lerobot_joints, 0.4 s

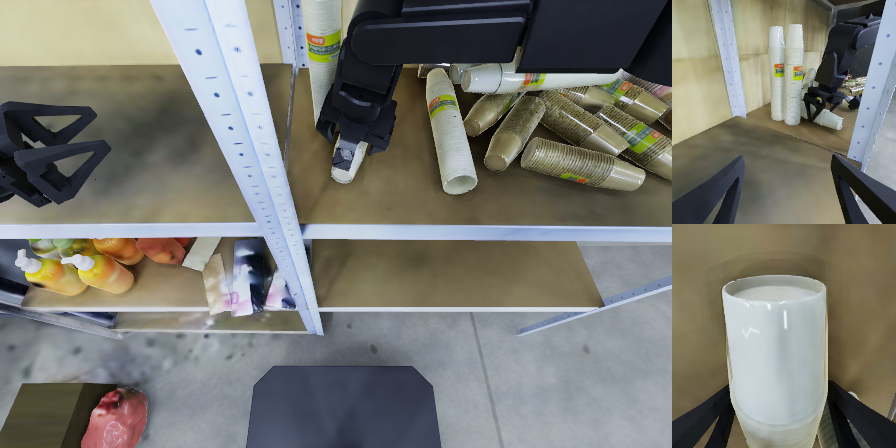R joints -85 10 100 -80 15 70 -3, 598 -2 23, 19 9 -98, 26 96 14, 68. L joints -2 -61 0 91 58 -54 4, 497 326 144, 57 -82 1, -82 -57 0, 67. Torso joints 12. Base. Camera 217 23 406, 49 0 -87, 0 -100 0
{"right_j1.pos": -84.8, "right_j2.pos": 9.9, "right_j3.pos": 100.5, "right_j4.pos": -79.9, "right_j5.pos": 15.2, "right_j6.pos": 69.5, "right_j7.pos": -2.6, "right_grip.pos": 68, "left_j1.pos": -1.7, "left_j2.pos": -60.6, "left_j3.pos": -0.4, "left_j4.pos": 90.7, "left_j5.pos": 57.8, "left_j6.pos": -54.3, "left_j7.pos": 3.7, "left_grip.pos": 67, "t1.pos": 12.4, "forward.pos": 0.0, "left.pos": 0.0, "turn_left.pos": 0.0}

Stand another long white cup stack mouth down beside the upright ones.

{"right_j1.pos": -85.0, "right_j2.pos": 9.7, "right_j3.pos": 100.6, "right_j4.pos": -79.6, "right_j5.pos": 15.2, "right_j6.pos": 69.4, "right_j7.pos": -2.6, "right_grip.pos": 44, "left_j1.pos": -1.7, "left_j2.pos": -60.6, "left_j3.pos": -0.4, "left_j4.pos": 90.7, "left_j5.pos": 57.8, "left_j6.pos": -54.3, "left_j7.pos": 3.7, "left_grip.pos": 68, "t1.pos": 12.4, "forward.pos": 0.0, "left.pos": 0.0, "turn_left.pos": 0.0}
